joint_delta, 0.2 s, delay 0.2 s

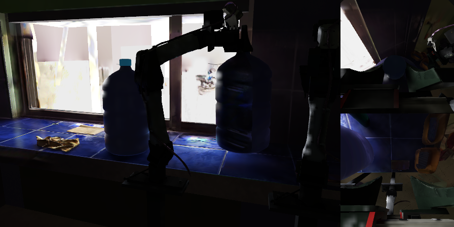R joints -11 85 111 -87 -5 -10, 275 -294 327, 49 -1 -87, 0 -100 1, 87. L joints -39 80 99 -18 -2 0, 337 -15 497, 79 -61 2, -61 -79 0, 57. Camera -852 -73 475, 93 30 -22, 31 -95 0

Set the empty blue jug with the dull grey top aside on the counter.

L468531449549515497459
